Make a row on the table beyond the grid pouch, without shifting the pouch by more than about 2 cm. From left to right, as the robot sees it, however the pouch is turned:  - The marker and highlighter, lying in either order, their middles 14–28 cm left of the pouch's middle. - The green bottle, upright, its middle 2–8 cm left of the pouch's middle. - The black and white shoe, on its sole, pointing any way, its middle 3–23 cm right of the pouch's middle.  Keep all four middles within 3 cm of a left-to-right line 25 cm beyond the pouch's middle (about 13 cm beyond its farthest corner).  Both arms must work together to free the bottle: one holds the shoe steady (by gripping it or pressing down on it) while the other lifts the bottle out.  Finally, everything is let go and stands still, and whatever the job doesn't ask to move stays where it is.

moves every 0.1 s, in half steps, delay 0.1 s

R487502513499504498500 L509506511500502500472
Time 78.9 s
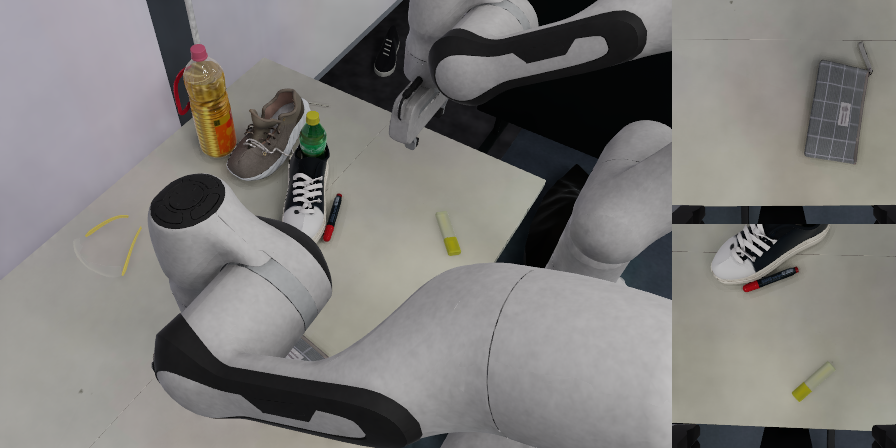C552 R537680443501600497555502584079e631592382 L467677342500600502556498582079e563592276

R472506526499508498500 L519512520500504500472
R443512553496516495500 L539526543500510500488
R423516570495520494500 L552534559500512500509
R404516588492524494500 L571546579500516500500
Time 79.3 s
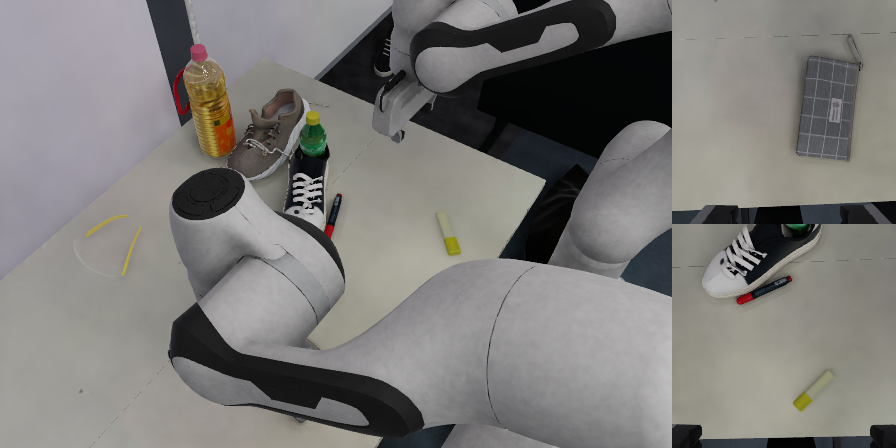C552 R530682450502600496561502579078e621589388 L473680348500600502561498579049e562592276

R398516593491528492500 L579552588500520500500
R396516597491530492500 L584554594500520500500
R395516596492528491500 L581554594500520500500
R396514594492528491500 L581554594500520500500
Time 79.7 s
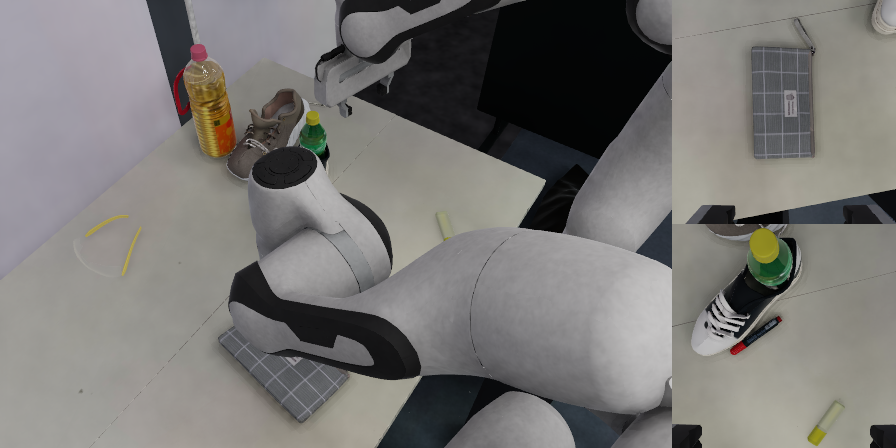C552 R510686469506599490576502565078e595587407 L489690366501600501572499569051e556590279

R398514593492528491500 L581554594500520500500
R412512582492524494500 L582554595500520500500
R424512568493520495500 L582552595500518500500
R452506543496514495500 L582552595500518500500
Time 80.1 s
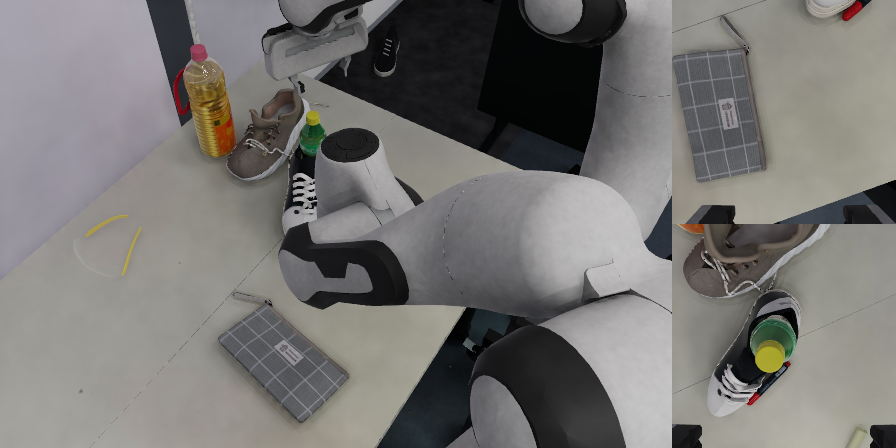C552 R491689486508598484587501549078e574596423 L507701385500600501582499557051e546587293

R469502528497508497500 L581552594498520501500
R488500510 L581554594498520501500
R495500504 L581554594500520500500
L579554595500520500500
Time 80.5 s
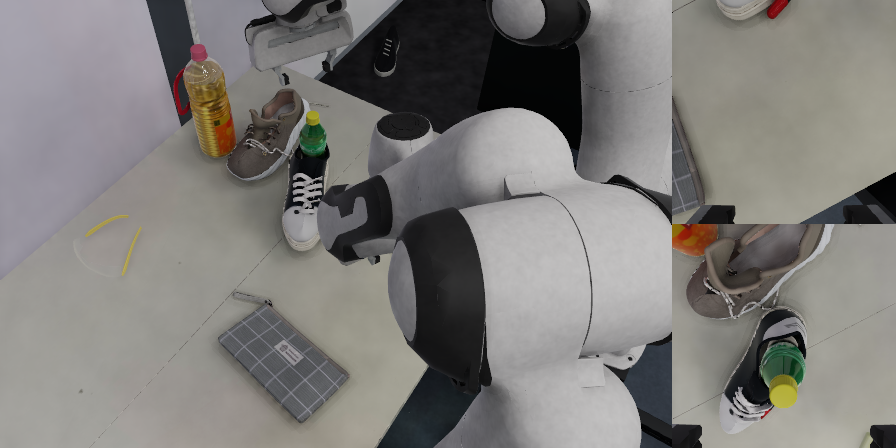C552 R485690491509598482590500545078e568601428 L524712404500600501590499544051e536588313

L579554595498520501500
L582554595498520501500
L582554595498520501500
L576550591498520501500
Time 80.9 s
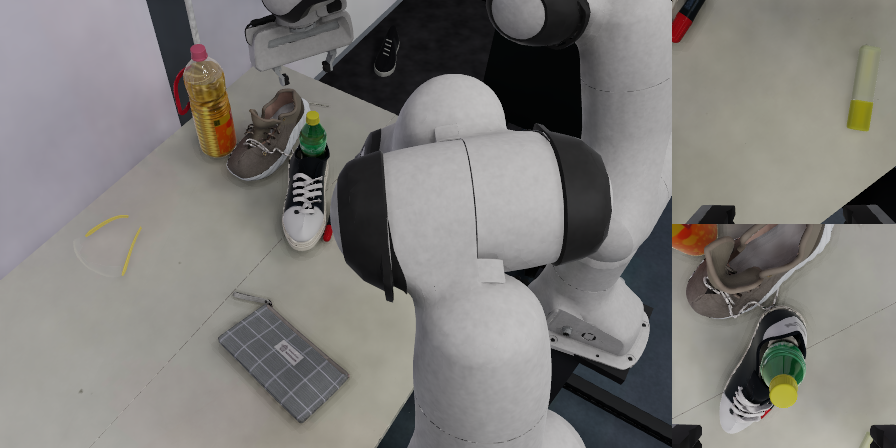C552 R485690491509598481590500544078e568601428 L544725425501600500596499528051e527599336

L573548590498518501500
L557538572498514501500
L542532556500510503500
L521516532501506502500
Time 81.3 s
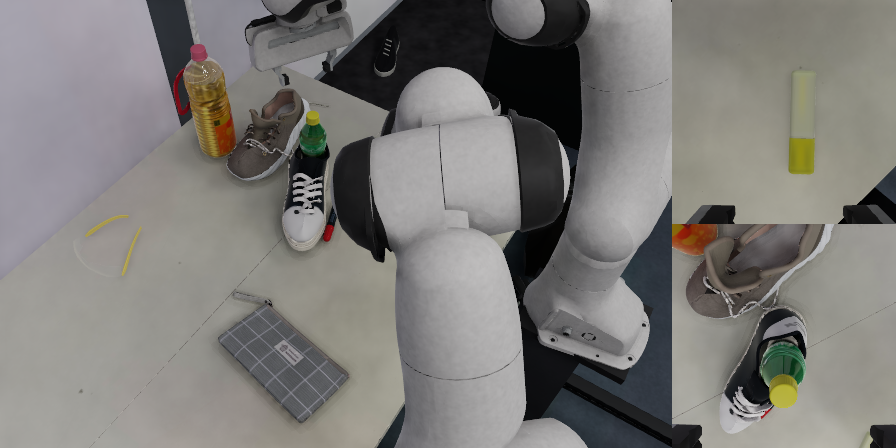C552 R485690491509598481590500544078e568601428 L556732438501600500598499518051e526609350

L513510518
L502504506
hold
hold
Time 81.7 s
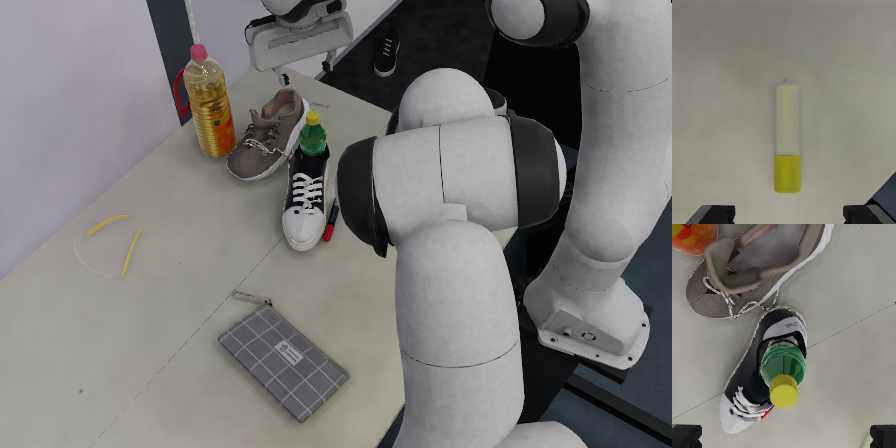C552 R485690491509598481590500544078e568601428 L559734442501600500599499516051e527612354

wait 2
L501522510
L500542518
L500578531
L499596540
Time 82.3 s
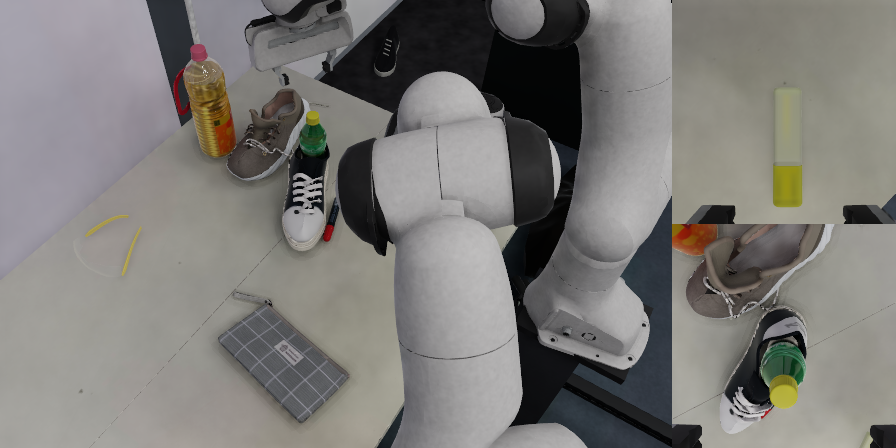C552 R485690491509598481590500544078e568601428 L559740444500600500599500516051e528616357

L500588528
L501568517
L501540504
L498532504
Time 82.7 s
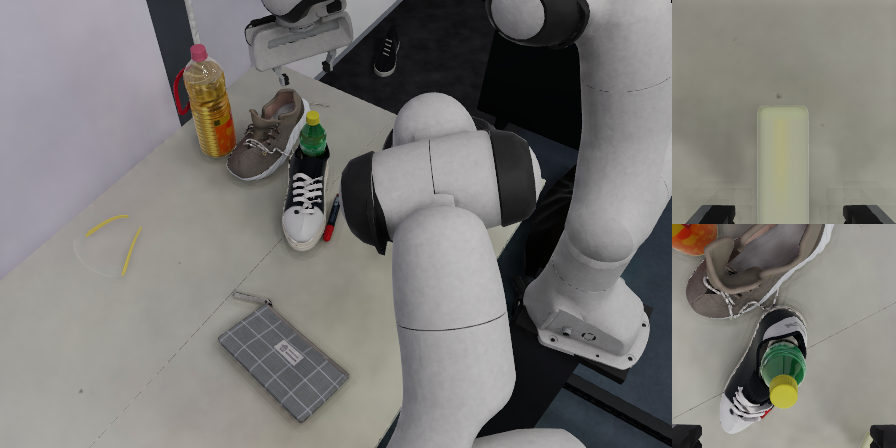C552 R485690491509598481590500544078e568601428 L559757448500600500599500516051e528629366

L500520500
L500506503
L500494503
hold
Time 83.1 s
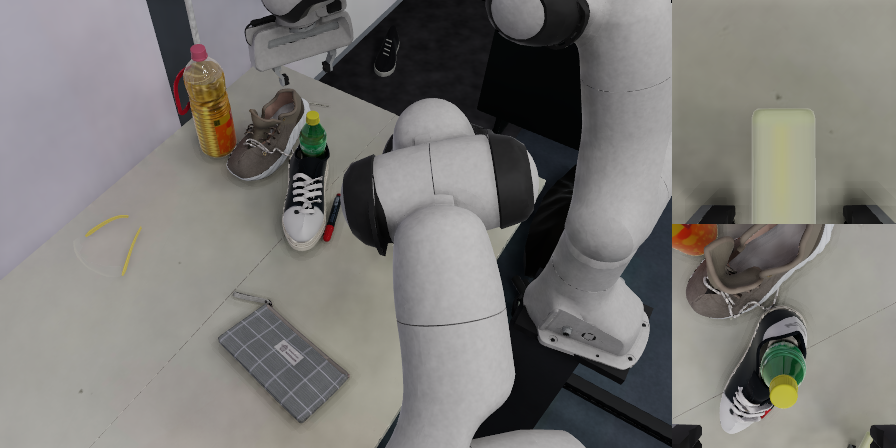C552 R485690491509598481590500544078e568601428 L559760449500600500599500516051e529631367

hold
hold
L500500497500500500495
L502500499500500500495
L500500500500500500490
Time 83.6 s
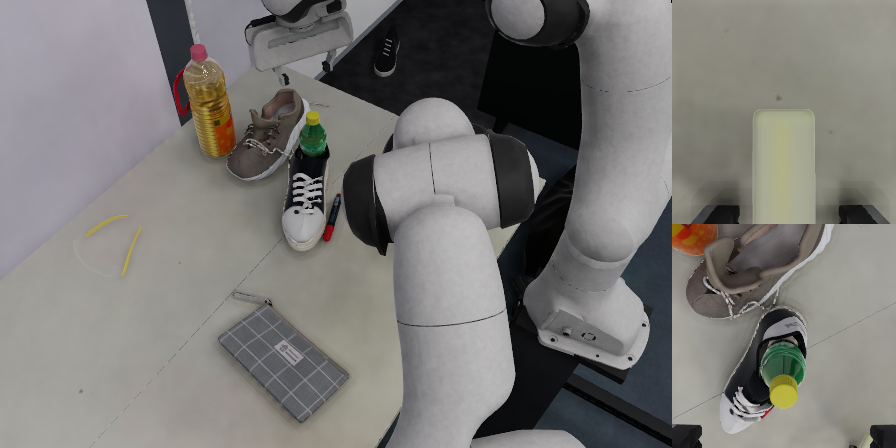C552 R485690491509598481590500544078e568601428 L559760449500600500599500516044e529631367

L500500500500500500490
L500500500500500500495
L500500500500500500490
L500500500500500500490
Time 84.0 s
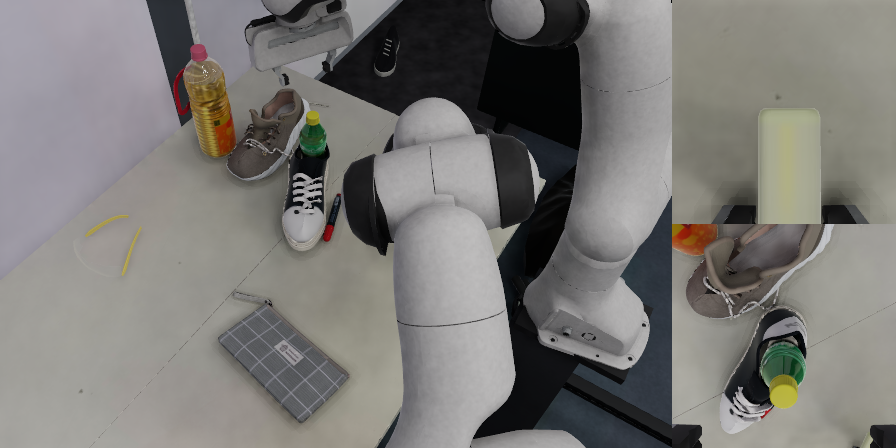C552 R485690491509598481590500544078e568601428 L559760449500600500599500516027e529631367

L500500500500500500490
L500500500500500500490
L500500500500500500495
L500478500500500500495
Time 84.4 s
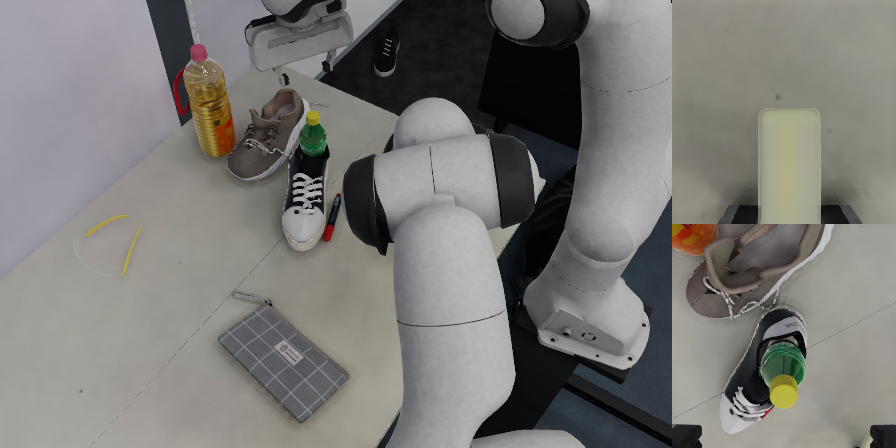C552 R485690491509598481590500544078e568601428 L559760449500600500599500516026e529630367

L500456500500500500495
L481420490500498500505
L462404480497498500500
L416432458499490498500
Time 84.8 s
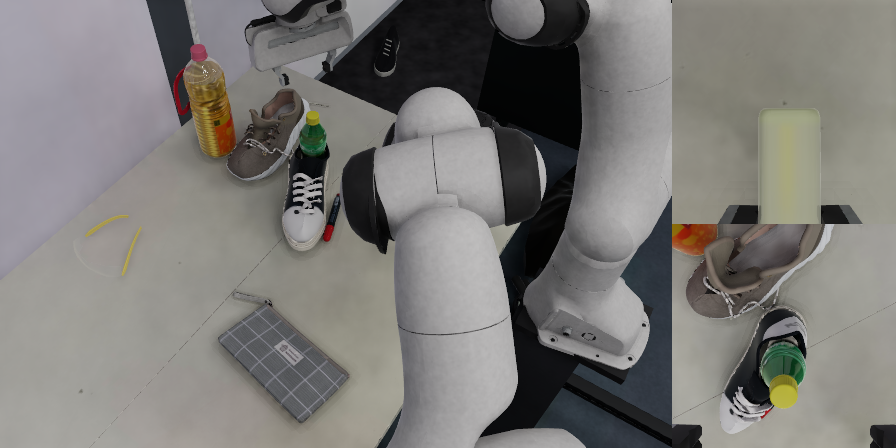C552 R485690491509598481590500544078e568601428 L555746447499600500599501517026e527622362

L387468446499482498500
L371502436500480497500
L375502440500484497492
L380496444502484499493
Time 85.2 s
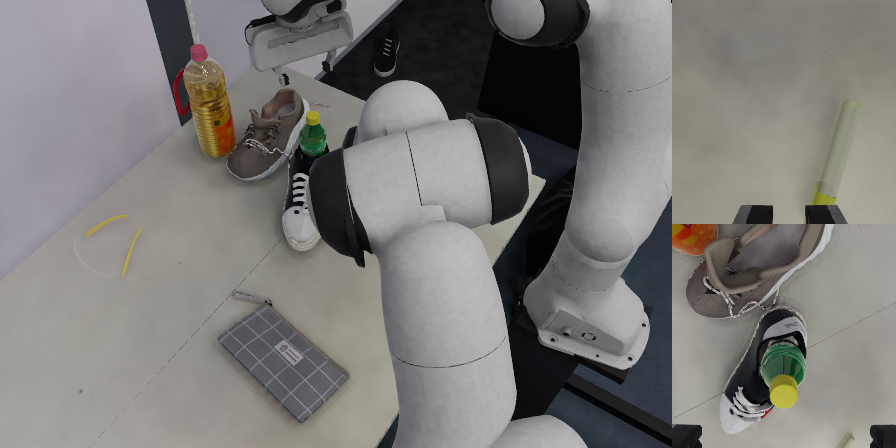C552 R485690491509598481590500544078e568601428 L533743437500600499596500529015e519613353

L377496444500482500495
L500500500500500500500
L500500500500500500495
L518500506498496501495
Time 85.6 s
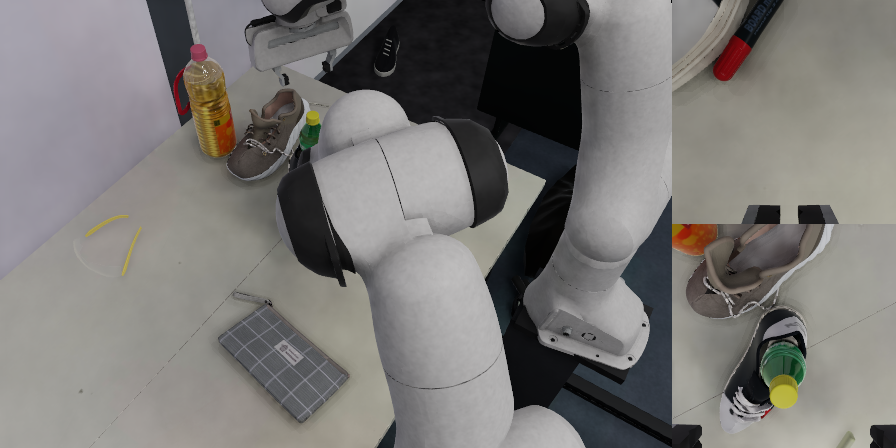C552 R485690491509598481590500544078e568601428 L522742432500600500594500535001e514610348

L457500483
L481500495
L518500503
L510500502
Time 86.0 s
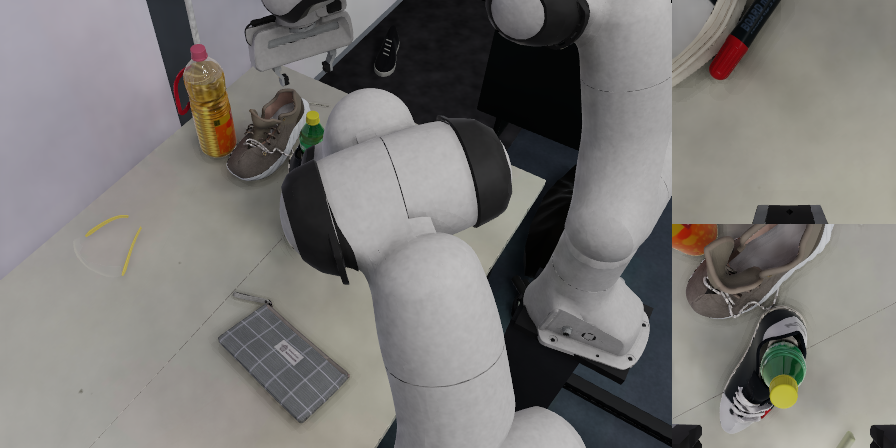C552 R485690491509598481590500544078e568601428 L517742430499600499593501537000e514610348

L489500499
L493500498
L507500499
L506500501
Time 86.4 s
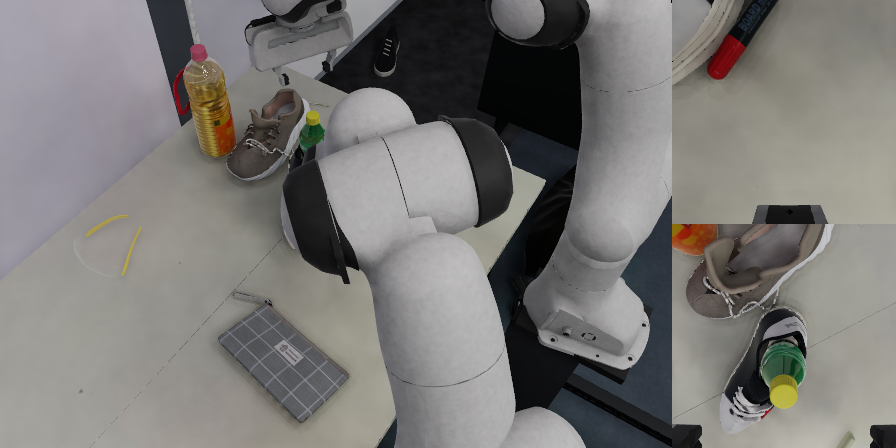C552 R485690491509598481590500544078e568601428 L517742430499600499593501537000e515610348

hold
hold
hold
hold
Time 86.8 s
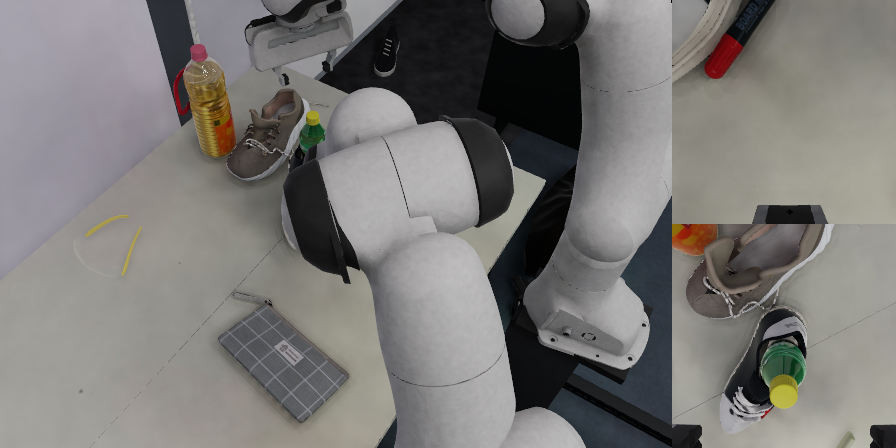C552 R485690491509598481590500544078e568601428 L517742430499600499593501538000e515609348

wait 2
L519496505502508499540
L539490509502516499540
L575482515500528500540
L595476520498538501519
L600474523500538500506
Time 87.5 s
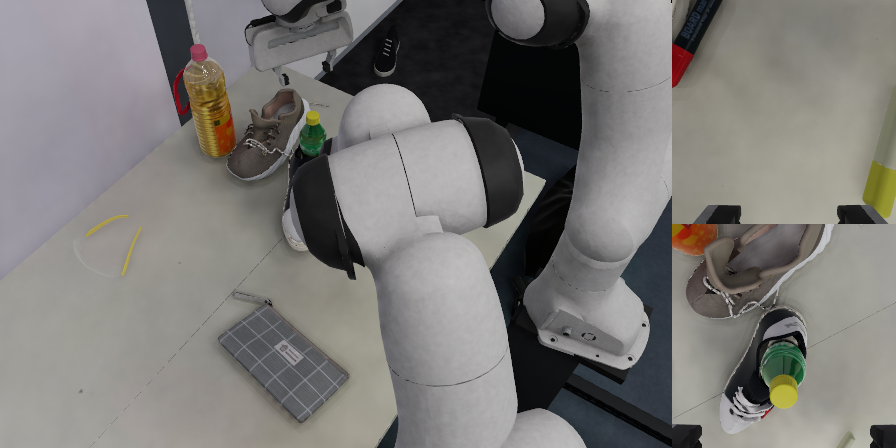C552 R485690491509598481590500544078e568601428 L527740432500600500598500522047e517609348

L589476522500534500500
L558484514500526500500
L540490511498518501500
L515496506500508500500
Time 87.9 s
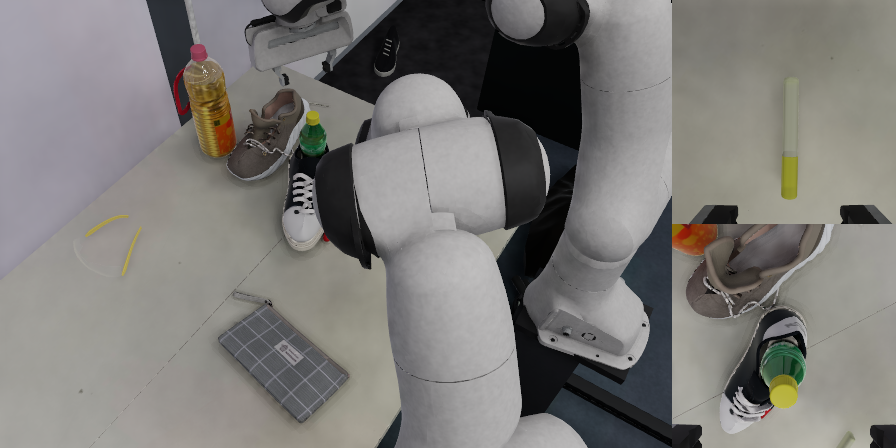C552 R485690491509598481590500544078e568601428 L545735436500600500600500498048e522609349

L503500503
hold
hold
hold
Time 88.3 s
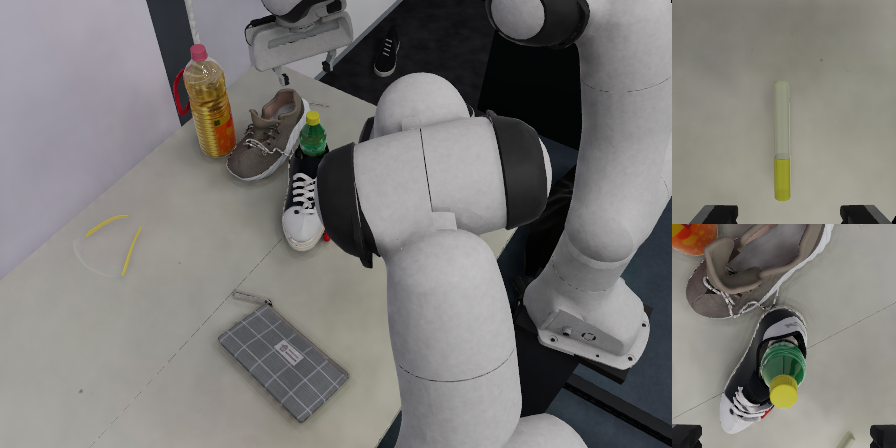C552 R485690491509598481590500544078e568601428 L545735436500600501600500498048e522609350

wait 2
L501516510500500500495
L500530518500500500495
L499558530500498500495
L497570537
L499574530
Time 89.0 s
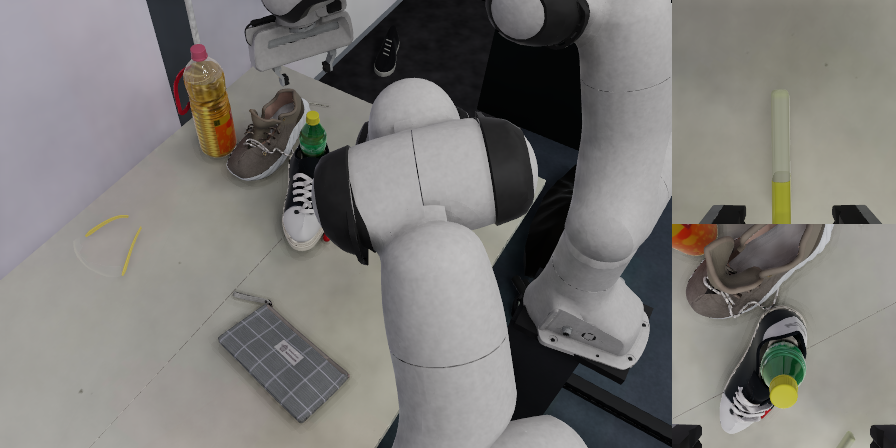C552 R485690491509598481590500544078e568601428 L545745441501600500600499498041e522616356

L498568520
L498550507
L498536504
L500528503
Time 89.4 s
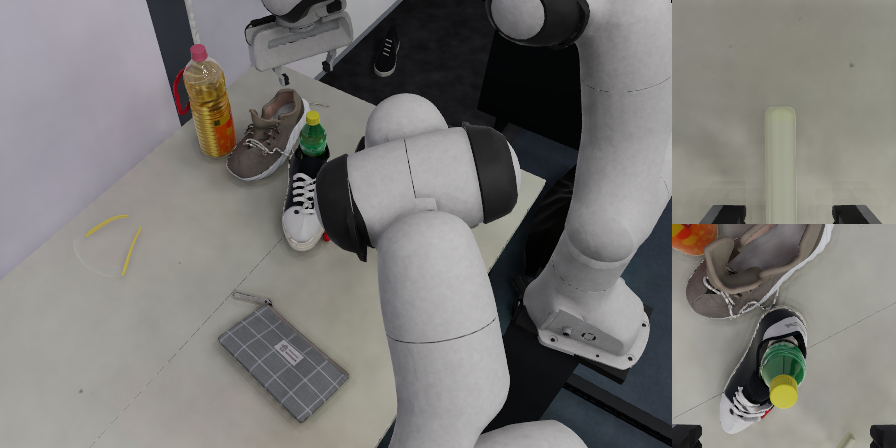C552 R485690491509598481590500544078e568601428 L545757443501600500600499498041e522625363

L500526503
L500516503
L498504501
L498496501
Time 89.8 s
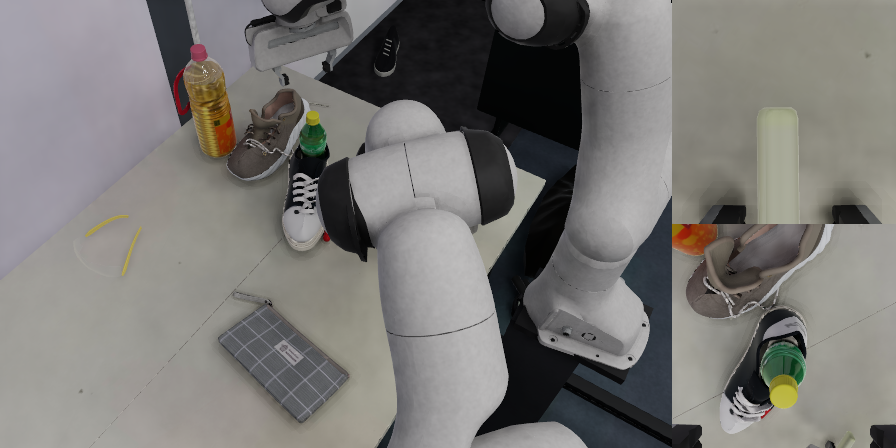C552 R485690491509598481590500544078e568601428 L545760443501600500600499498041e522628364

hold
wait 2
L499500498498500501495
L499500498498500501495
L500500500500500500490
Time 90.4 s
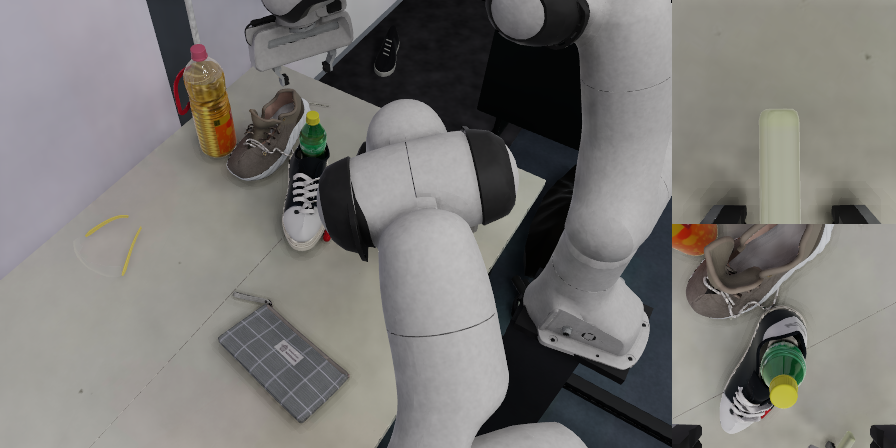C552 R485690491509598481590500544078e568601428 L545760443500600500600500498029e522627364

L501500502500500500490
L500500500500500500490
L500500500500500500490
L500500500500500500492
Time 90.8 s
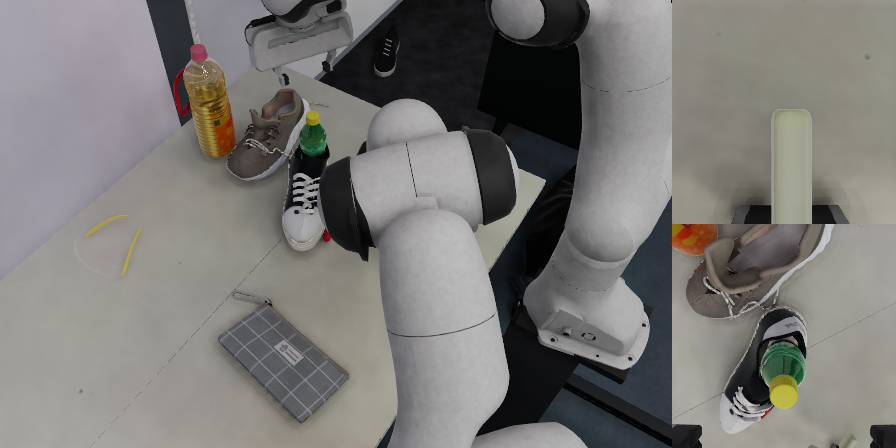C552 R485690491509598481590500544078e568601428 L545760443500600500600500498017e522627364

L500500500500500500495
L500500500500500500493
L500500500500500500495
L500478500500500500495
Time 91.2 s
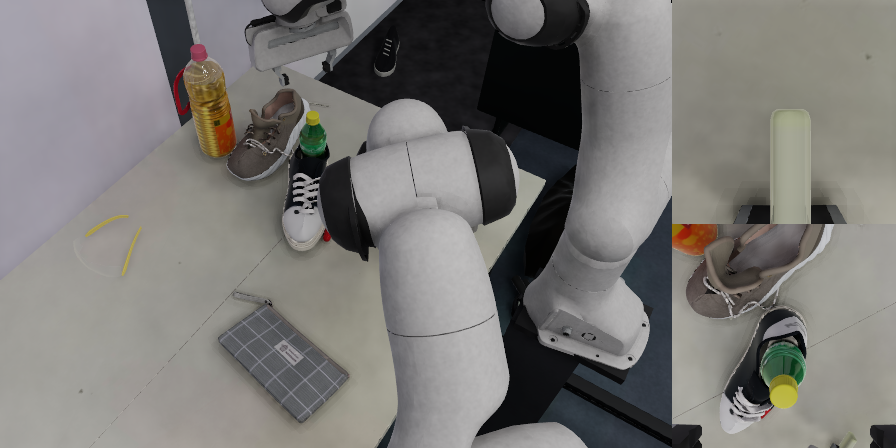C552 R485690491509598481590500544078e568601428 L545760443500600500600500498014e522626363

L500456500500500500505
L481420490499498498500
L464404478499496498500
L416432458499486498500
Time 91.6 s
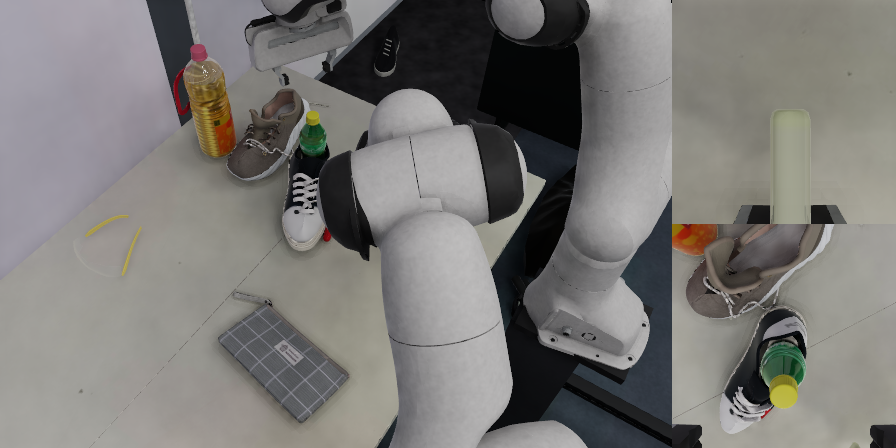C552 R485690491509598481590500544078e568601428 L543749443500600500600500500014e521621360

L387468443499476498500
L372502437500474497500
L373502442502478499500
L379498442500478500500
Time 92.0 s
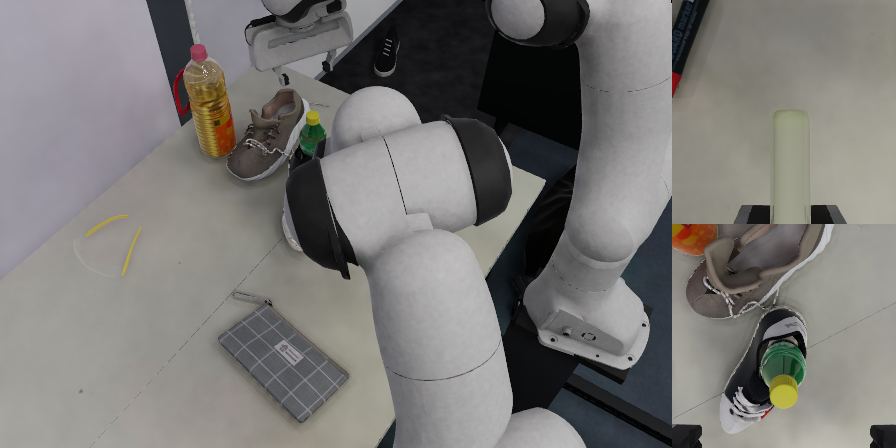C552 R485690491509598481590500544078e568601428 L519743432500600500599500516014e514611349

L379496442500478500500
L376500442502478499500
L376500442502478499500
L379500442502478499500
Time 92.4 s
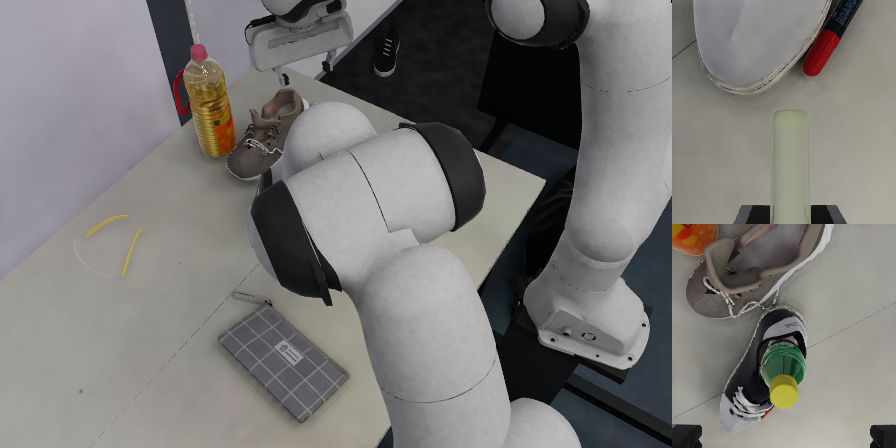C552 R485690491509598481590500544078e568601428 L493742420500600500594500533014e507608342

L377500444500478500500
L376500442500476500500
L376500445500476500500
L377500446502478499500
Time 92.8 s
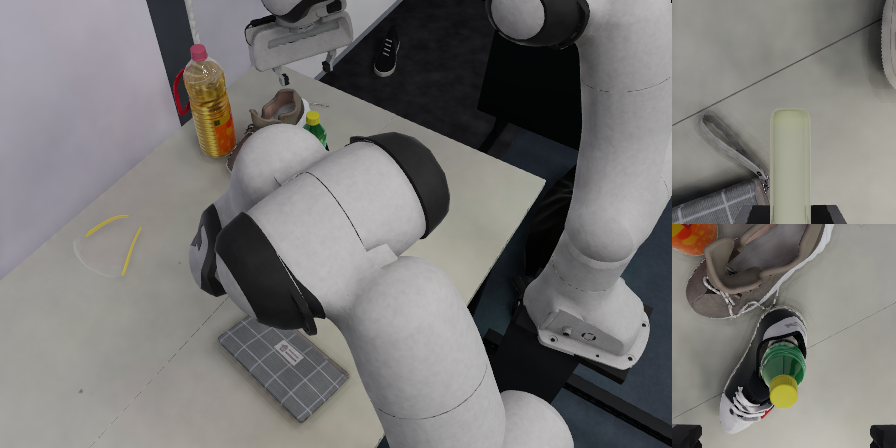C552 R485690491509598481590500544078e568601428 L466742408500600500587500550014e499608336

L376502445499478498500
L374502446499478498500
L374502446499478498500
L375502448502478499500
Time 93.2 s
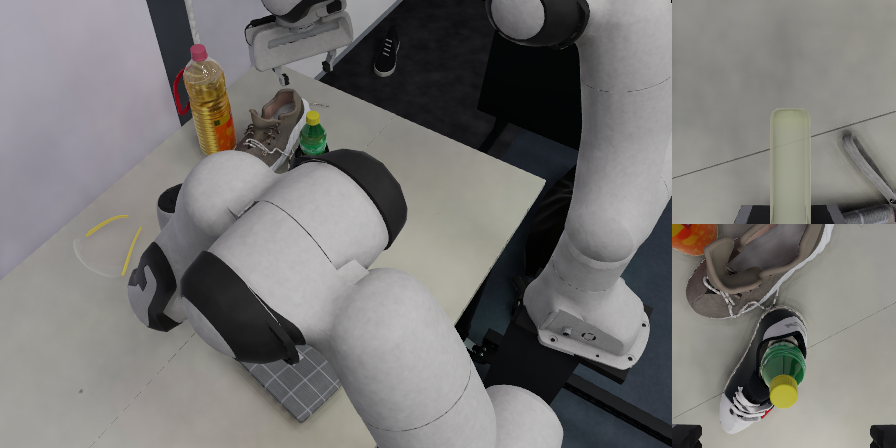C552 R485690491509598481590500544078e568601428 L440742396500600500576500565014e491610331

L374504446502478499500
L374504449500478500500
L374504449499476498500
L390532456499478498500
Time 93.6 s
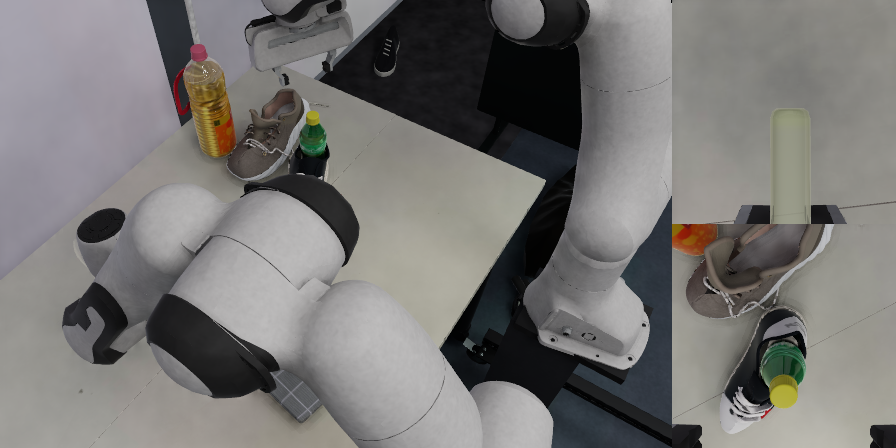C552 R485690491509598481590500544078e568601428 L414742384500600500564500577014e482616327

L404560460500482497500
L446580480502492499500
L475574495
L498546504
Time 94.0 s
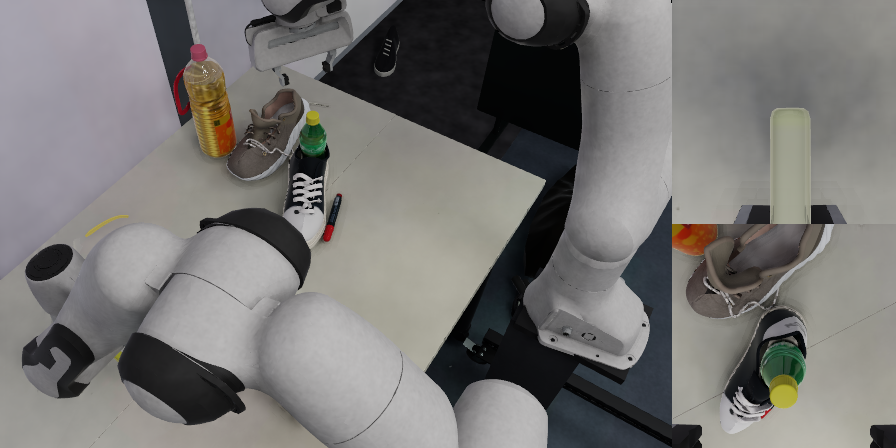C552 R485690491509598481590500544078e568601428 L398754377501600500555499583014e473628327

L500532503
L497514500
L497506500
L499506498
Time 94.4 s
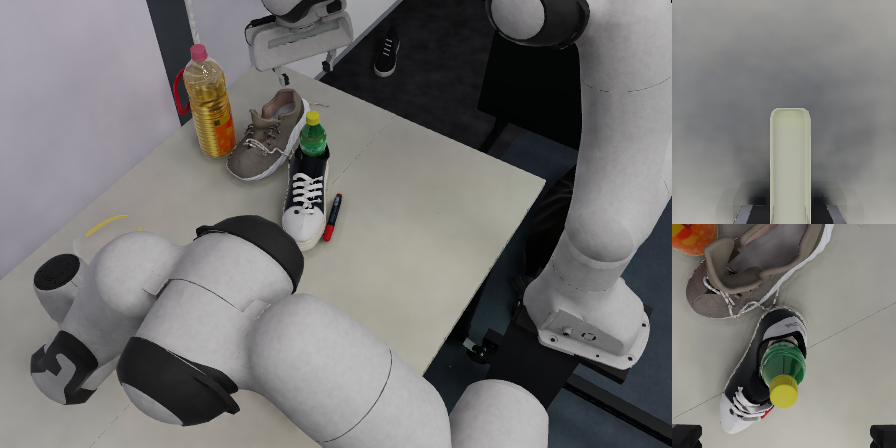C552 R485690491509598481590500544078e568601428 L397759378500600501556499583014e471632328

L499506498
L499506498
L500506500
L502506499
L502506499
L502504499
L502504499
L502504499
L502504499
L502504499
L502504499499500498526
L502504499499500498526
L500482500500500500519
L500500500
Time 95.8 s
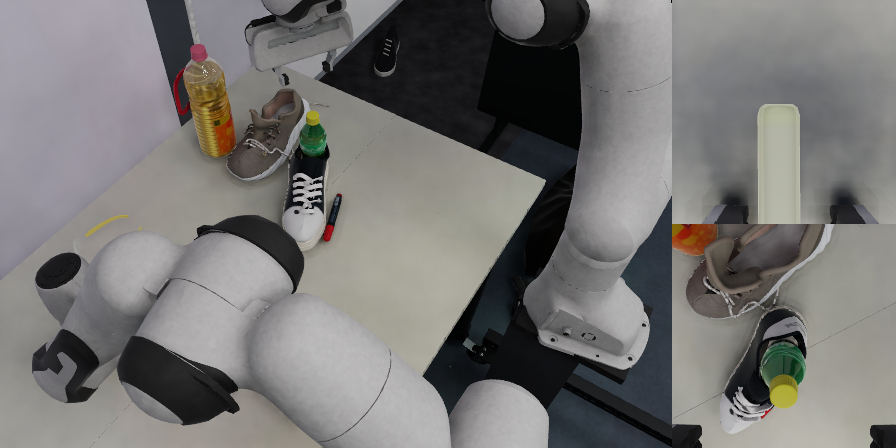C552 R485690491509598481590500544078e568601428 L398760378501600500556499583039e471632328

L500500500
L505506503
hold
hold
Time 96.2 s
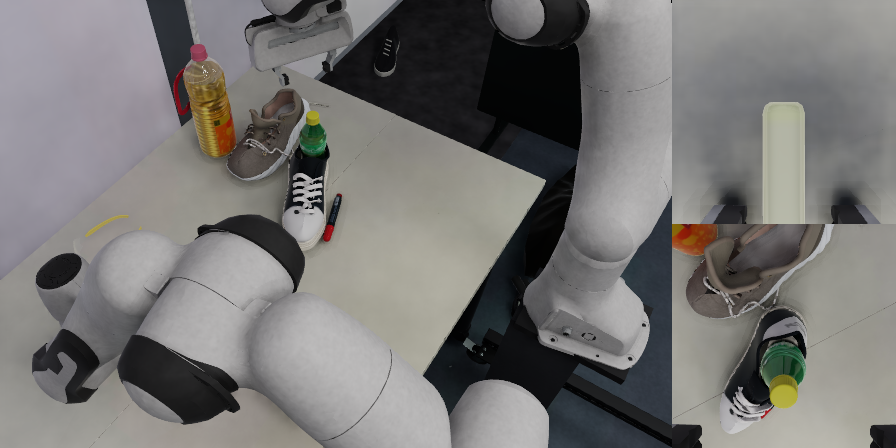C552 R485690491509598481590500544078e568601428 L398760378501600500555499583040e471631328

L500474503
L498452501
L516414513500490497500
L533394524502482493500
L570408559505460488500
